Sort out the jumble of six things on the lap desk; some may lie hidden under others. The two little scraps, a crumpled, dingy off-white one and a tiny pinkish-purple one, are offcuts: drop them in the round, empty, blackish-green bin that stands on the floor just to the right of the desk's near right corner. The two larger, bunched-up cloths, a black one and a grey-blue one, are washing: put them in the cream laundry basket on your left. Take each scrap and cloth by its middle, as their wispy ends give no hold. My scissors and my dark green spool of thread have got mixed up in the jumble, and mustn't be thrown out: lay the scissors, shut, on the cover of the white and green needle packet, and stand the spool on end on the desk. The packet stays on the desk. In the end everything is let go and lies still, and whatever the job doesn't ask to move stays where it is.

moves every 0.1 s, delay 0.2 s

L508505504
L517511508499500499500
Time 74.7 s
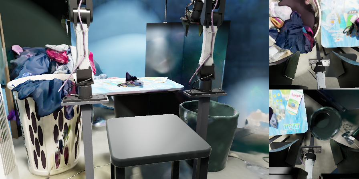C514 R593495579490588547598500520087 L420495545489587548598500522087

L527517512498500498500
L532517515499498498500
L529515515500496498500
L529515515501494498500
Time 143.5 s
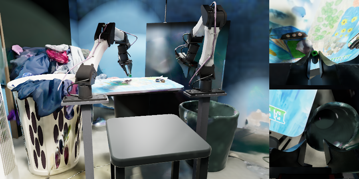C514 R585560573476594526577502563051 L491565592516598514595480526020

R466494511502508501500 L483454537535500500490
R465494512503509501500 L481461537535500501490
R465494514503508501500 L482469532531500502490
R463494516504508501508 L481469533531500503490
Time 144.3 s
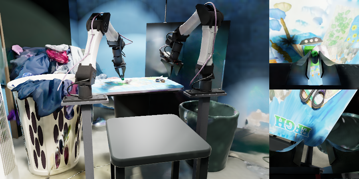C514 R562558574477595523578504563063 L479563594509589545597481517020

R463496515504507501500 L482458535533500502490
R462496515504507501506 L480457535534500503490
R460496515504508501506 L479456535536500503490
R462496514504507502500 L481455533534500503490
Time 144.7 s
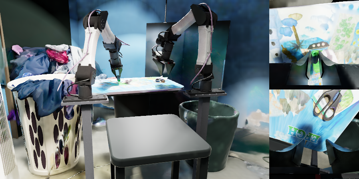C514 R548557577477594524579504561065 L472564597505578562598483513020

R462498512503507501500 L480453534535500503490
R462499512503507501500 L478451535536500504490
R464499512502507501500 L478453531535500503490
R463500510502506500500 L476455530535500504490
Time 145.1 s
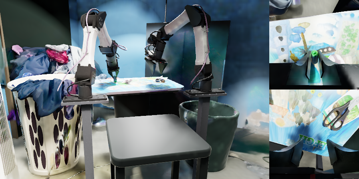C514 R534556580476594526580504559068 L466564599503566575599486509020

R464500509501507500500 L475456528535499505490
R467501507501506499500 L476458526533499505490
R467503506500506498505 L476460525533500505490
R467504506500506498505 L476462525533500505490
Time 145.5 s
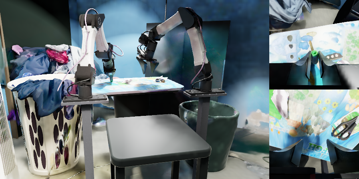C514 R522556582475593528581505558068 L460562602501551586599488506020

R469504506500506498500 L478465523531500505490
R469506505500506498500 L478465522532501505490
R467506505500506498500 L477466520532502506490
R469506506500506498500 L479467517531502505490
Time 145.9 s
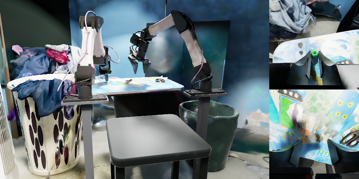C514 R509556584475593528582505557073 L452561605497534594600493506020

R471507505499505497500 L483468513527502505490
R477507504499505496500 L488470510523502504490
R481507504499505496500 L492471508520503504490
R486508502499505496500 L493471507519503503490
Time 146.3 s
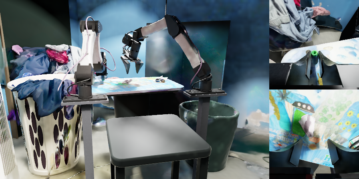C514 R494556587474592529583506555073 L444560609495514599600496506020

R492508501499504496500 L495472506517503503490
R494508501500504496500 L497472505515502502490
R496508501500504496500 L499472505513502502490
R496508501500504497500 L500472504512502501490
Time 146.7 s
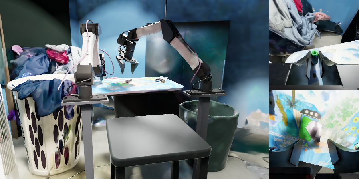C514 R488557587475592528584506554073 L442560610495508600600498505020

R496508501500503497500 L500473504511502501490
R496508502500503497500 L500474504511502501490
R495508503500503497500 L500474504511502501490
R497509502500503497500 L500476504510502501490
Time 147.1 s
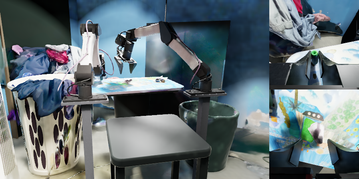C514 R486557587475592528584507554073 L442560610496507600600498504020

R501509500500503496500 L501480503509501501490
R504508500500503496500 L501484502506501500490
R504507500500503497500 L501489502504500500490
R504507501501503497500 L501494501
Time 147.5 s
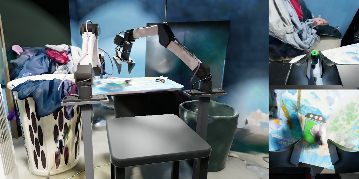C514 R484557587475593528584506553073 L442555611497499600600499503020

R504507502501503497500 L500496501
R503507501501502497500 L500497501
R502507500 L500498501
R502505500 L500498501
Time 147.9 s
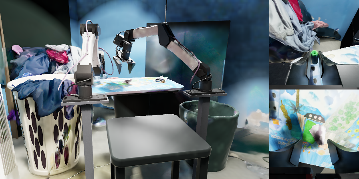C514 R484557588476593529585505552073 L442554611497498600600499503020

L500498501
L500498501
hold
hold
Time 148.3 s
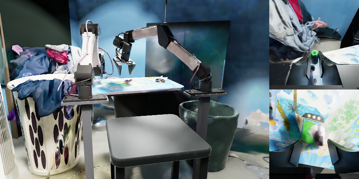C514 R485559588479593530586503551073 L442554611497498600600499503020

hold
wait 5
R499498501
R499497501
R499497501
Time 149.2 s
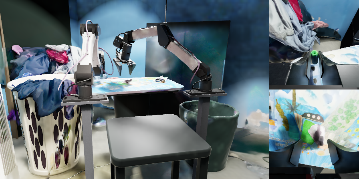C514 R485560588479593529586503551073 L442553611497498600600499503020

R499497501
R499497501
R499498500
R498498500
R499498500
R499498501
R499498501
R498501500
R498504501499500500500
R498507501
R498509501
R497512500498500499500
R497515500
R497516501
R498517500498500498500
R497517500498500498500
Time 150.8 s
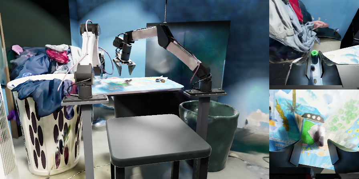C514 R485561588480593529586503551073 L442553611497498600600499503020

R497519500498500498500
R498518500498500498500
R499517499498500498500
R499517500498500498500
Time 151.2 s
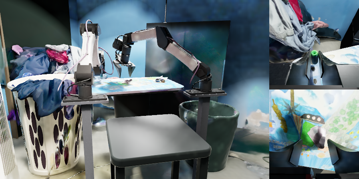C514 R485563588481594528586502551073 L442553611497498600600499503020

R499518500498500498500
R499519500498500498500
R498519500498500498500
R498518501
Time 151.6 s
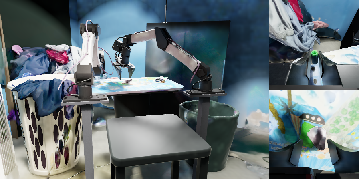C514 R485566587483595527586501551073 L442553611497498600600499503020

R497517501498500498500
R497516501
R498515500
R501516498497500497500
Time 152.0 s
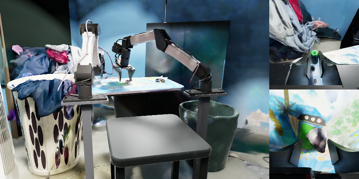C514 R485569588483595527586501551073 L442553611497498600600499503020

R502516498497500497500
R502518498497500497500
R503517497497500497500
R503517497497500497500
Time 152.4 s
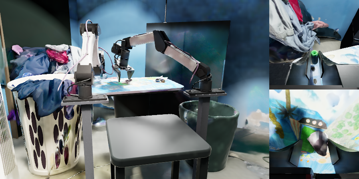C514 R483570589483595527586501551073 L442553611497498600600499503020

R503518496497500497500
R503519496497500497500
R503520496497500496500
R503521496497500496500
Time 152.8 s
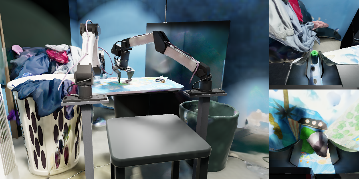C514 R484572588484595526586501551073 L442553611497498600600499503020

R503522496497500496500
R504521497497500496500
R504523497497500496500
R504525497496500496500
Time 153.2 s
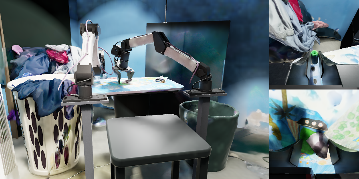C514 R484573588484595526586500551073 L442553611497498600600499503020

R504527497496500496500
R504528496496500495500
R500500500500500500500
hold
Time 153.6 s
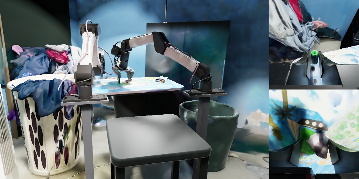C514 R484573589484595526586500551073 L442553611497498600600499503020

hold
hold
R501501499500500500495
R501502499500500500495
R500502499500500500491
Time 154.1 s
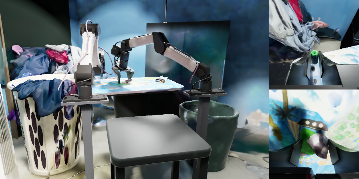C514 R483573589484595526586500551072 L442553611497498600600499503020

R500502500500500500491
R500502500499500500491
R500501500499500500491
R500502499499500500491
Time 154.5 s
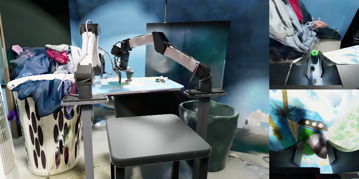C514 R483573589484595527586500551061 L442553611497498600600499503020

R500501499499500500491
R500501499499500500491
R500501499499500500491
R499501499499500500491
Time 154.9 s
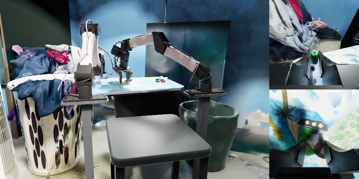C514 R484573589484595527586500551046 L442553611497498600600499503020

R500501499499500500491
R499501499499500500491
R500501499500500500491
R500501499500500500491
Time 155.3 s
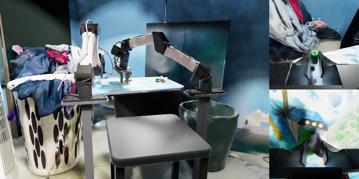C514 R483573589484595526586501551033 L442553611497498600600499503020

R500501500500500499491
R500501500500500499491
R500501500500500499491
R502502499500500499491
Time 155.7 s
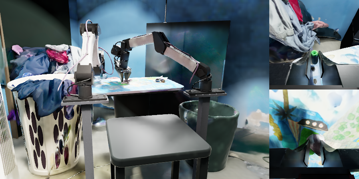C514 R483572589483595527586501551025 L442553611497498600600499503020

R502502499500500499491
R502503499500500499491
R503502499500500499495
R503503500499500499495
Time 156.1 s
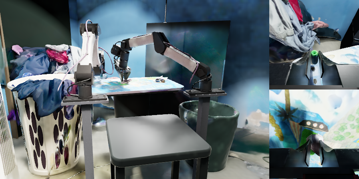C514 R483572589483595527586501551022 L442553611497498600600499503020

R503496499500500500495
R502490499501500500506
R501477499502500502500
R502464499503500504500
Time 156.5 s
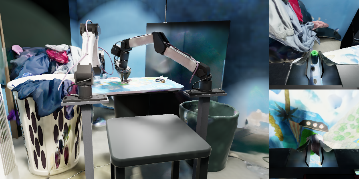C514 R483573589483595527586501551022 L442553611497498600600499503020

R502451500504500506500
R500439501505500508500
R497434503507500510500
R496436503507500510500
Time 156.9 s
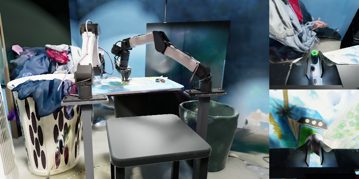C514 R484570588483595526586501551022 L442553611497498600600499503020

R496448502506500508500
R498462502504500506500
R498470502503500505500
R497471503504500505500
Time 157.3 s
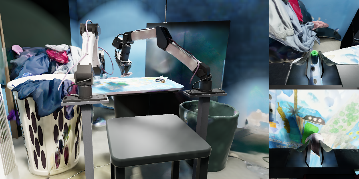C514 R483561589479593529586503551022 L442553611497498600600499503020

R496470502504500505500
R495470503504500506500
R496471504504500506500
R495473504504500506500
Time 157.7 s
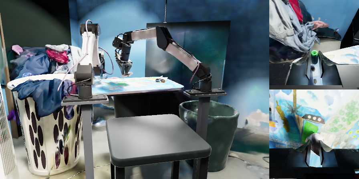C514 R484560588480594529586503551022 L442553611497498600600499503020

R495481502503500504500
R497493502
R500504501
R502509500
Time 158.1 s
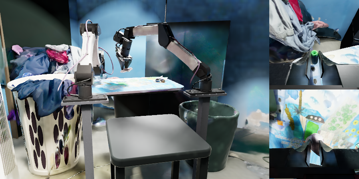C514 R483552589474591532586506551022 L442553611497498600600499503020

R502509499
R502508499
R502508499
R502508499
R502508499
R502508500
R501507500
R500505500
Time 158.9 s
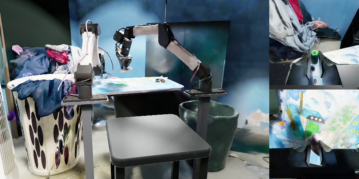C514 R483552589474591532586506551022 L442553611497498600600499503020

R500505500
R500505500
R501505500
R501505501
R501505501
R500504500
R500504500
R512504499 L500507500499500500490
R523503497498500498500 L500514500497500500490
R534495496498500499500 L500517500497500500490
R533470503502500506500 L500521500496500500490
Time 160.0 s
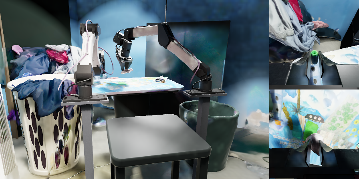C514 R486557587479593529586503551022 L442553611497498600600499503020

R528454508505499510500 L500524500495500500490
R525453507505497511500 L500526499495500500490
R525462504504496510500 L500528498494500500490
R527474499502496508500 L500527498494500500490
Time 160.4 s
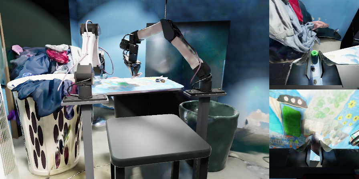C514 R503559585487596525588499548022 L442554612497498600600499503020

R531479498500496506500 L500524498495500500490
R531478500501496507500 L500522499496500500490
R529476500501496507500 L500522499496500500490
R530476499502496507500 L500521499496500500490
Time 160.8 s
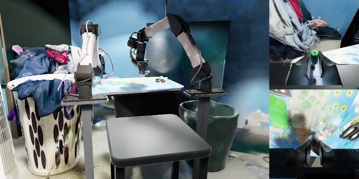C514 R516559583489597522588499548022 L442556612497499600600499503020

R530478499502495507500 L500519498496500500490
R530481498501495506500 L500515498497500500490
R531483498501495506500 L500508499499500500536
R532484499501495506500 L500503500500500500536
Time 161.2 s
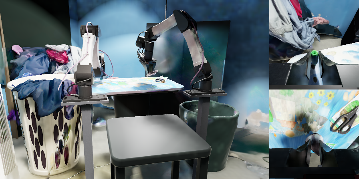C514 R528558581491598520588499547022 L442559611497502600600499503020

R531485497501495506500 L500503500499500500530
R532486498501495506500
R532488498501495505500
R531489497501495505500
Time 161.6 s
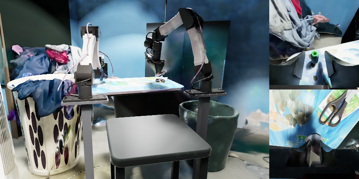C514 R543558579493598516588499547022 L442561611497503600600499503055

R532490497501495505500 L500491498502500500500
R533491497502494505500 L500483495
R532492498502495505500 L500478494504500500500
R532493498502494504500 L500465488506500500512
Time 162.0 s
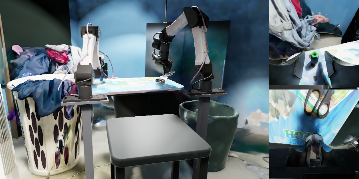C514 R556560577495599512588499547022 L442561611497503600600499503055

R533494498502494504500 L500454484508500500512
R531495498502494504500 L500449482509500500508
R533496498501494504500 L500451484509500500509
R533497498502494504500 L500459485507500500509
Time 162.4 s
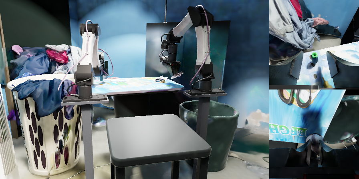C514 R570562575497600509589499547022 L442553608497499600600499503066

R532498498502494504500 L501467486506500500506
R532502498502494503500 L501477489504500500500
R531505500503494503500 L500486491
R529507501503494503500 L499491493
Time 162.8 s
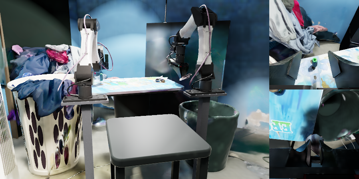C514 R582564573498600505589500546022 L442543606497492600600499503075

R528512503504494504500 L499492493
R528515505505494504500 L500491493
R526518506505494504500 L500491493
R524523507504494504500 L500492495
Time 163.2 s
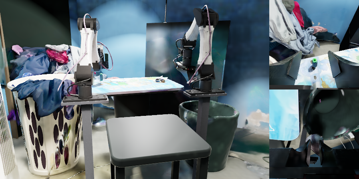C514 R594570571499600503589500546022 L442543605497492600600499503075

R522529508504493504500 L500494498
R520530507504494504500
R517528508505494504500
R515526512506494503500
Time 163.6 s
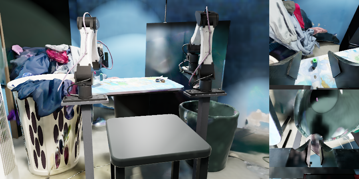C514 R603579570498600502588501547022 L442541604497491600600499503075

R508517513506495503530
R502508511505495503530
R498500510505496504519
R497498508504497504500
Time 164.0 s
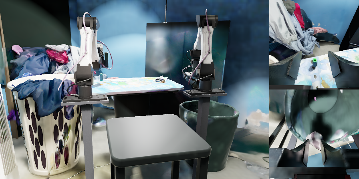C514 R608586571498600503587500549051 L442541604497491600600499503075

R497498506504497504500
R497498505503497504500
R492489504505498504500
R487481503507499505500
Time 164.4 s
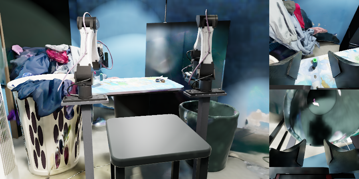C514 R608586572497600505586500550051 L442541604497491600600499503075

R480468503510499506500
R475459503512500507500
R474461499509500507500
R474465493506502507500
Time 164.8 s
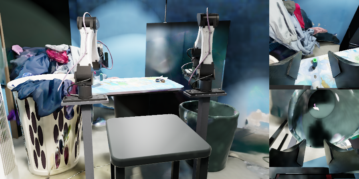C514 R604579575493598516585498552051 L442541604497491600600499503075

R477472489503502507500
R479475488502503506500
R481478489502503506500
R484482490501503505500
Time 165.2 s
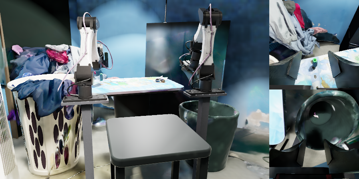C514 R598570576488596525585497553051 L442541604497491600600499503075

R486484490500503505500
R488486491500502504500
R489486493501502504500
R489486494501502503500
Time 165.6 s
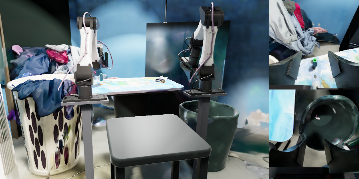C514 R596566575485595527585498553051 L442541604497491600600499503075

R490486495502502503500
R490486496502502503500
R491487496501502503500
R492490496500502503500
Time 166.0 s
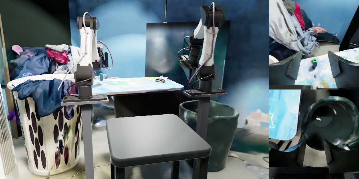C514 R594563574484594529585498553051 L442541604497491600600499503075

R494492497500502503500
R495492498501502502500
R495491498501502502500
R495492498
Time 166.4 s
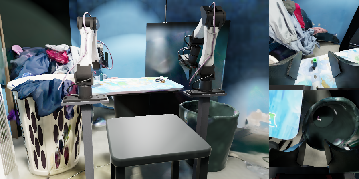C514 R593563574483594529585499553051 L442541604497491600600499503075

R496493499
R497495500
R499497501
R499497502
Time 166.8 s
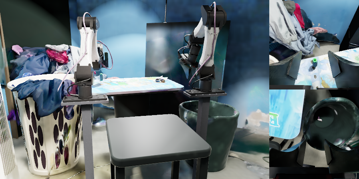C514 R592561573482594530586500551051 L442541604497491600600499503075

R500497503
R500497503
R500497504
R500497503
R500499502
